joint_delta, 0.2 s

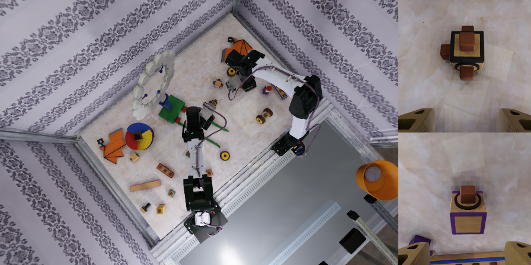R joints 4 119 98 -73 13 -68, 381 -311 77, -7 -25 -97, 96 -27 1, 54. L joints -33 123 82 -10 26 31, 392 -56 42, 21 -67 -71, -96 -28 -2, 47. Camera 259 98 950, 9 -6 -99, -65 -76 -1

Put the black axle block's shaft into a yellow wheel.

R506485506493498506501 L488535535507503500499
